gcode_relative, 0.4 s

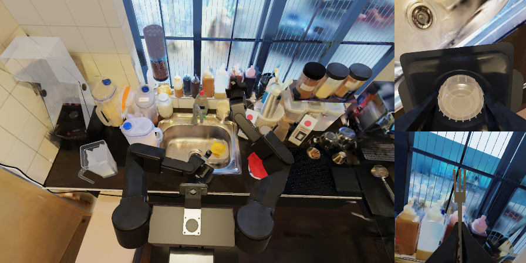R 700 -181 610, 100 2 6, 0 -95 31, 4. L 333 -17 266, 14 -9 -99, -58 -81 -1, 54. Camera -115 -19 1381, 54 2 -84, 4 -100 0

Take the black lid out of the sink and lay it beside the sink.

T1 G91 G1 X15.5 Y-13.5 Z-47.8 A-0.8 B-1.0 C0.2 S0.0
T2 G91 G1 X-15.4 Y-11.4 Z-17.0 A-0.1 B-0.3 C-1.9 S12.9
